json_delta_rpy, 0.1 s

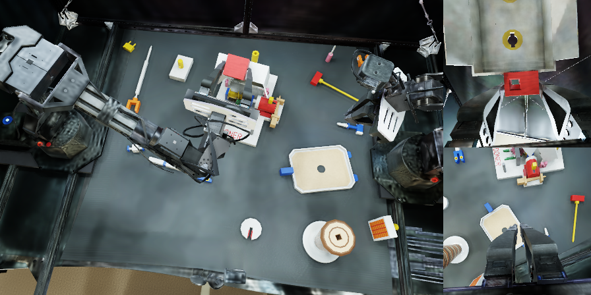R 33 -234 211, 18 51 -84, 94 -34 0, 3. L 86 22 275, 97 -23 4, 23 97 1, 45. Camera -305 21 802, 38 2 -93, 9 -100 1

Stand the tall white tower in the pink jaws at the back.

{"left": {"position": {"x": 4.7, "y": -1.7, "z": 3.5}, "rotation": {"roll": -0.1, "pitch": 0.9, "yaw": 0.0}, "grip": 0.00}}
